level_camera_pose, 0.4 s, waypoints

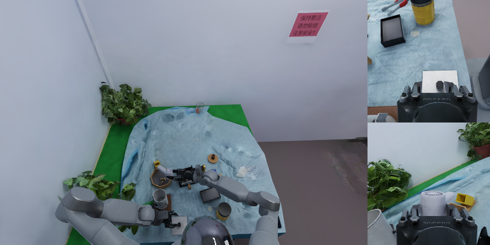R -130 1186 581, -93 26 24, 32 34 88, 54. L -66 1263 308, 53 84 13, 7 11 -99, 50. Camera 1345, -2 75 67, 100 2 0
R468797395407526524532534588054 L483816327553584513507511401050

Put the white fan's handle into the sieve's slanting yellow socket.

R462805401408524530537536585013 L480821323550587503506500400050
